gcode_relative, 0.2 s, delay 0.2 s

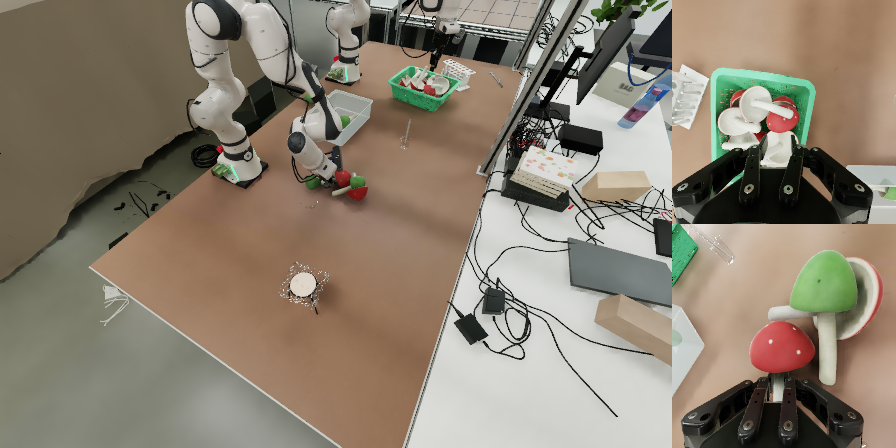R 397 -399 26, 9 49 -87, 53 -76 -37, 19. L 556 421 215, -1 -1 -100, -5 -100 1, 42. Camera 851 -1144 874, -31 51 -80, 87 48 -2

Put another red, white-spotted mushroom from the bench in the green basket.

T1 G91 G1 X-0.1 Y0.2 Z18.5 A0.1 B-0.1 C-0.2 S0.0
T2 G91 G1 X-11.0 Y18.2 Z14.1 A-5.5 B-0.1 C0.5 S79.9
